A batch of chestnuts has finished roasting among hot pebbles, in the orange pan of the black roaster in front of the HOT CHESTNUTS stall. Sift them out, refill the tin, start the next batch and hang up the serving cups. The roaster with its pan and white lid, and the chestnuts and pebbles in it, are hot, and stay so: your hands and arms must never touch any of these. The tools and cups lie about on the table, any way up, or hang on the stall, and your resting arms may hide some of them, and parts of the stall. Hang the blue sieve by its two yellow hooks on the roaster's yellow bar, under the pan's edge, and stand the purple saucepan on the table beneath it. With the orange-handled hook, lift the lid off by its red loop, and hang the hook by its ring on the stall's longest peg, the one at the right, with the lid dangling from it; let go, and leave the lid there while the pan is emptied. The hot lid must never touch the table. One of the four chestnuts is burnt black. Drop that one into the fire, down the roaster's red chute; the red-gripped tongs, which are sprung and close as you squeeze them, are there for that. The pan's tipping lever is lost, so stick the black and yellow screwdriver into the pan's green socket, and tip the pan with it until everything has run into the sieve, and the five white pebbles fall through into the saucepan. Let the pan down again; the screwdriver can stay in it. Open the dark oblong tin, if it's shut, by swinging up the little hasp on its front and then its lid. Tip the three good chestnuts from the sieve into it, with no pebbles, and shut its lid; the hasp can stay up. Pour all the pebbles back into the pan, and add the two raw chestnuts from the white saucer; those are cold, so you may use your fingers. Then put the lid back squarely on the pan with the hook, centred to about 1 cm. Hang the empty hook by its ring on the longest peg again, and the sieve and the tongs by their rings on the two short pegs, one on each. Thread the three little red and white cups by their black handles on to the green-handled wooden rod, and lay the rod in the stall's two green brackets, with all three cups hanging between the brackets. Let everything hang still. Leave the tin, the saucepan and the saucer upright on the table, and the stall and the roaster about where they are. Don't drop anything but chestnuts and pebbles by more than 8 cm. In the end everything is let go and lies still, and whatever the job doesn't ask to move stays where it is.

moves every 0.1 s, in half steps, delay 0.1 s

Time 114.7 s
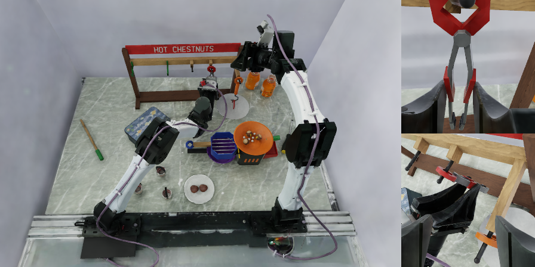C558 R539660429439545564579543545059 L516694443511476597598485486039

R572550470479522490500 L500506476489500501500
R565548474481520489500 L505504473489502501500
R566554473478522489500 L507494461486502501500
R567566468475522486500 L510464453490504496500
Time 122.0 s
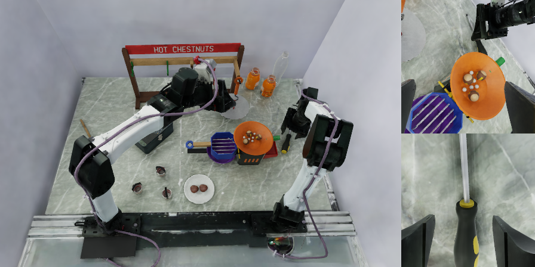C558 R605731394506597523590504457054 L525661389577533555563446444088

R499522486493504502460
R501508496497502500460
R501502498500502500475
R501502498498502499475
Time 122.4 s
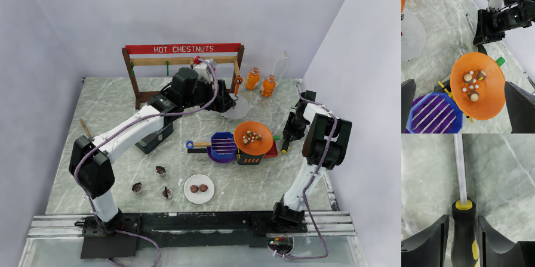C558 R605734392505598520590504456026 L525661389577533555563446444088

R501502498498500499475
R501486498
R501472498
R501452498
R501432498
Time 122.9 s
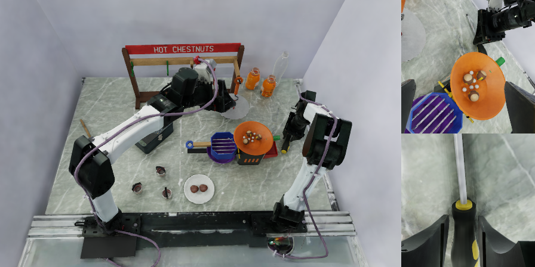C558 R605734392506598519589504455026 L525661389577533555563446444088

R502434501
R500442506
R502452504
R500454506507500498490
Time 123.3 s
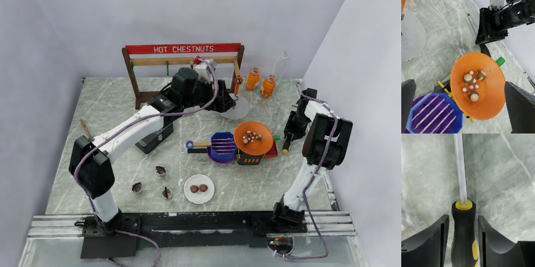C558 R605731391505599516589503455026 L525661389577533555563446444088

R502454510508500499490
R502454513510498498490
R502456513510498498490
R501464511510498498490
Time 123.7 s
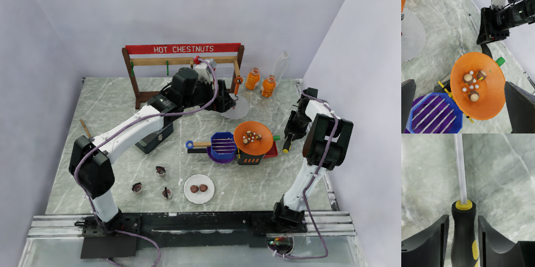C558 R605728391506598517589503455026 L525661389577533555563446444088

R500482506
hold
R497510497
R497510497
